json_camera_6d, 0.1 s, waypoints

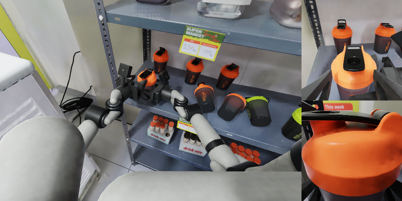R -17 -68 718, -85 -36 40, 53 -60 60, 77. L -48 -89 634, 52 -55 65, 85 39 -35, 58. Base. Camera 532, 1 -70 -72
{"right": {"position": [-0.017, -0.068, 0.718], "rotation": [-0.025, -0.717, -0.697, 0.532, -0.600, 0.598], "gripper": 0.077}, "left": {"position": [-0.048, -0.089, 0.634], "rotation": [0.060, -0.739, -0.671, 0.850, 0.390, -0.354], "gripper": 0.058}, "base": [0.000, 0.000, 0.000]}

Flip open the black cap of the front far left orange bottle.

{"right": {"position": [-0.017, -0.068, 0.719], "rotation": [-0.024, -0.722, -0.691, 0.520, -0.600, 0.608], "gripper": 0.064}, "left": {"position": [-0.045, -0.093, 0.639], "rotation": [0.058, -0.739, -0.671, 0.849, 0.391, -0.356], "gripper": 0.059}, "base": [0.000, 0.000, 0.000]}
